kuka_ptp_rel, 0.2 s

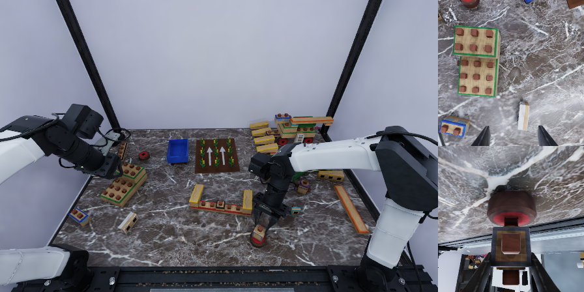R joints 50 102 66 -59 -31 80, 131 -122 67, -43 30 -85, -56 -83 -1, 31. L joints -18 65 67 -69 -1 0, 236 331 207, 39 -11 -91, -27 -96 0, 43. Camera -179 3 660, 76 1 -65, 0 -100 -1

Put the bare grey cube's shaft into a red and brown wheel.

R: PTP_REL {A1 0.11, A2 0.03, A3 0.01, A4 0.09, A5 -0.03, A6 0.12}
R: GRIP(0.0)
L: GRIP(43.7)
